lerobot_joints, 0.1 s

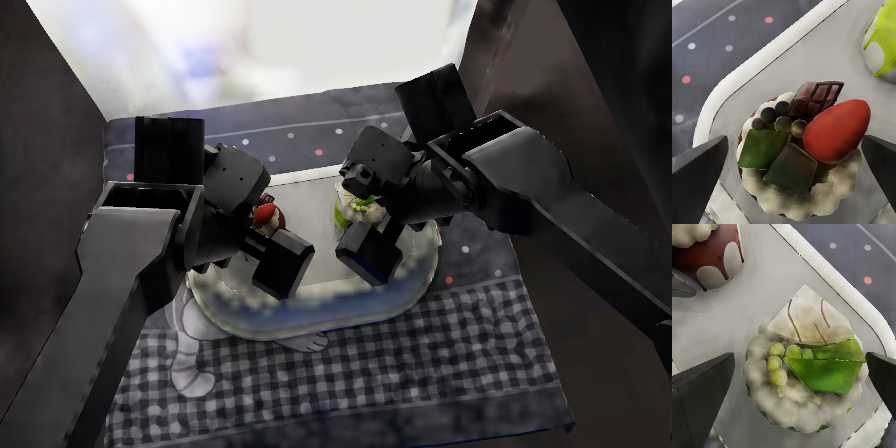R joints 18 123 101 -37 -19 -29, 487 -36 89, 35 45 -82, 79 -62 0, 85. L joints -13 117 92 -34 16 25, 485 91 91, 42 -38 -82, -67 -74 0, 86. Camera 168 53 691, 45 -8 -89, -17 -99 0
{"right_j1.pos": 17.6, "right_j2.pos": 123.1, "right_j3.pos": 100.6, "right_j4.pos": -37.4, "right_j5.pos": -18.7, "right_j6.pos": -29.1, "right_grip.pos": 99, "left_j1.pos": -12.7, "left_j2.pos": 117.0, "left_j3.pos": 91.9, "left_j4.pos": -33.6, "left_j5.pos": 16.0, "left_j6.pos": 24.6, "left_grip.pos": 100}

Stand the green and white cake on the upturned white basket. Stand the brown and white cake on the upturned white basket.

{"right_j1.pos": 16.8, "right_j2.pos": 120.4, "right_j3.pos": 100.6, "right_j4.pos": -40.4, "right_j5.pos": -19.1, "right_j6.pos": -29.8, "right_grip.pos": 100, "left_j1.pos": -12.1, "left_j2.pos": 114.4, "left_j3.pos": 92.4, "left_j4.pos": -36.9, "left_j5.pos": 16.4, "left_j6.pos": 25.1, "left_grip.pos": 100}
